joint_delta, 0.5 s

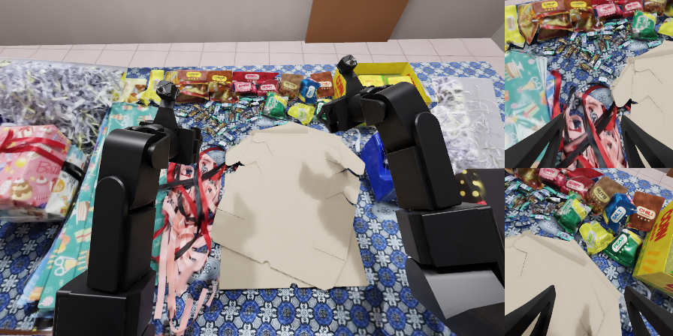R joints -20 15 9 -95 -21 17 71, 619 -174 147, 61 27 -74, 46 -89 6, 70. L joints 4 -5 -5 118 9 -4 -76, 522 167 167, 69 -15 -70, -21 -98 0, 59. Torso joints 32. Base. Camera 220 24 557, 50 0 -87, 0 -100 0

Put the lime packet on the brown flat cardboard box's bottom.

R395512562664471623449501 L500500500500500500500501 B500500500
